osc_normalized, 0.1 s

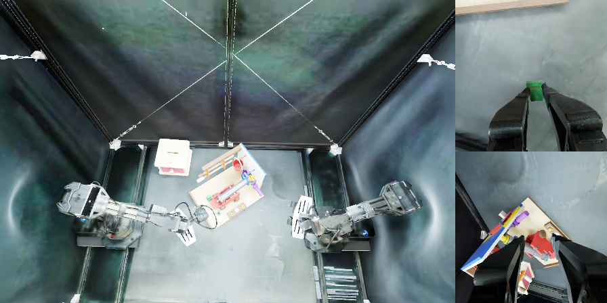R 35 -258 233, 42 11 -90, -89 22 -39, 30. L -23 164 92, 8 -9 -99, -84 -54 -2, 12. Camera -209 9 1248, 44 -1 -90, 2 -100 2

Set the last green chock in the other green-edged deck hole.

[0.000, 0.000, 0.000, 0.000, 0.000, 0.000, 0.01, 0.051, -0.077, -0.016, -0.043, -0.023, 0.005, 1.00]
